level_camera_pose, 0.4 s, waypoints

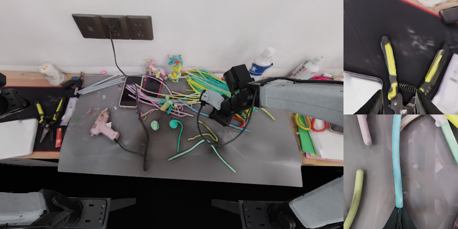R 154 543 270, -36 92 15, 45 3 89, 2. L -538 461 278, -16 85 49, 92 -5 40, 32. Camera 557, -1 89 46, 100 1 0
R538636317464592515545503589002 L365615320484585549592495540032

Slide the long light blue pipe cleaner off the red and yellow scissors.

R535633314467592524561501579000 L368602319493588548599499516035
